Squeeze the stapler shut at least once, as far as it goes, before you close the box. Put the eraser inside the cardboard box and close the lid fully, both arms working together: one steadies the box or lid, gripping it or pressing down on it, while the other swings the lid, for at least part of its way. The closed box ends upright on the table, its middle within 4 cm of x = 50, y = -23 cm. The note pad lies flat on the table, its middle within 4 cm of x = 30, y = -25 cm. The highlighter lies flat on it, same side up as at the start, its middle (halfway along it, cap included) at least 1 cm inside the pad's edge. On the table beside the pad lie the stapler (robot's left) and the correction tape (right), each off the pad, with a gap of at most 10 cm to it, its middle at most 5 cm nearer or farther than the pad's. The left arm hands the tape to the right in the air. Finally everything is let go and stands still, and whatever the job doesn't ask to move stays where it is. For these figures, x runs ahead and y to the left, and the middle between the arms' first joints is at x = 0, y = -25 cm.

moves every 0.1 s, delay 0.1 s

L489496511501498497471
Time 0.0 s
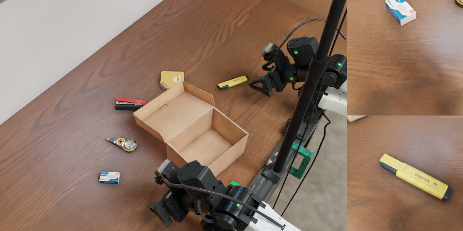C551 R563717463433557547557501582091 L486720363435561545560504580091

L479493523502495495471
L467492536499492491486
L457484541498487492500
L448473547498484495500
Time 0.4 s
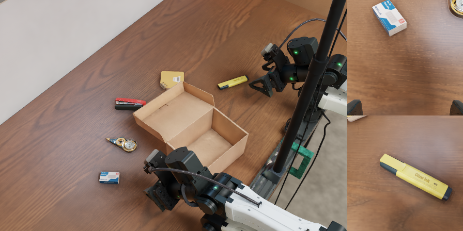C551 R563717463433557547557501582091 L479721373441568543559501581063

L444469549499483497500
L443468551500483498500
L441465554501483500500
L442466555501484499500
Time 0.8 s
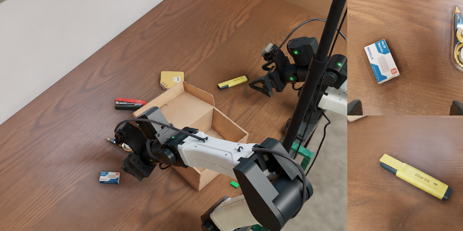C551 R563717463433557547557501582091 L463716389443577529547501588063

L444469555501485498500
R494491490499502497460 L444470556501485498500
R487482480498503495460 L445471558502486498500
R478468473496510494469 L451476563502485498500
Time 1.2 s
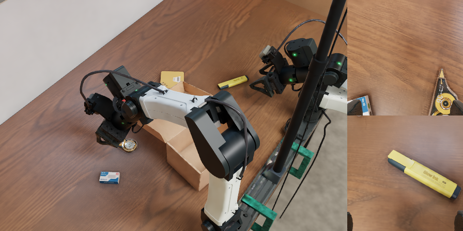C551 R562717461432559544554500584071 L448710404445581519536503593063

R472456479496522496488 L457481568502485498500
R459461482496527498494 L476495572503486498500
R448468482496527502500 L491506573503486499500
R449478469493524502500 L514518564503487499500
